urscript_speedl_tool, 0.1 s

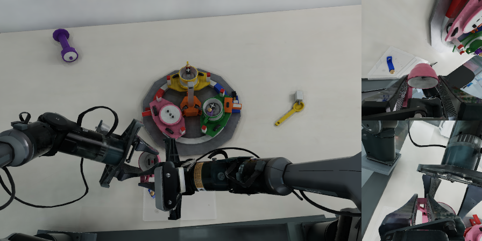R -102 573 134, -89 46 8, -7 -29 95, 16. L -103 591 179, 70 71 -3, 51 -48 71, 55. Camera 695, -4 90 43, 100 4 0

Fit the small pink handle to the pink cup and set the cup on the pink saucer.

speedl(in_tool([0.006, 0.003, -0.004, 0.00, 0.00, 0.00]), a=5) # right
rq_move(255) # right
speedl(in_tool([0.000, 0.000, 0.000, 0.00, 0.00, 0.00]), a=5) # left
rq_move(218) # left
